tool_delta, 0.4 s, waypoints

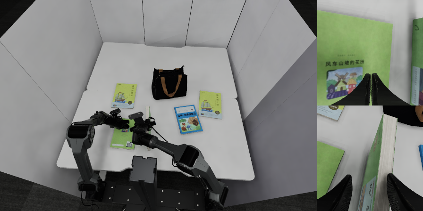R -75 913 491, 5 70 71, 95 -25 18, 39. L -194 1032 522, 54 83 16, 84 -54 -5, 0. Camera 1084, 1 83 56, 100 -1 0

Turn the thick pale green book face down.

R483480517489507483501 L502454463499498501500
